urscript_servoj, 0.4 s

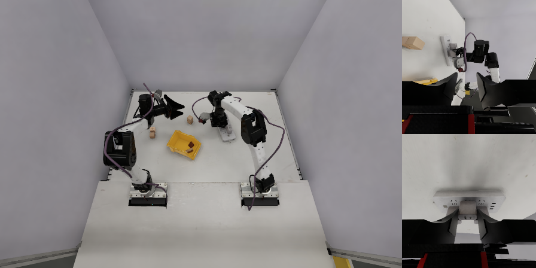R joints 27 132 113 -69 -1 -71, 408 -123 71, -1 5 -100, 97 23 1, 48. L joints -3 93 56 16 55 -62, 392 130 235, 51 -83 -23, 4 -24 97, 54. Camera -184 18 974, 49 0 -87, 0 -100 0
servoj([0.4798, 2.3099, 1.9671, -1.1969, -0.0224, -1.2380]) # right
rq_move(123) # right
servoj([-0.0464, 1.6277, 0.9720, 0.2826, 0.9538, -1.0852]) # left
rq_move(107) # left

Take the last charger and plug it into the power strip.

servoj([0.4535, 2.2925, 1.9159, -1.1469, -0.0812, -1.2728]) # right
rq_move(244) # right
rq_move(106) # left
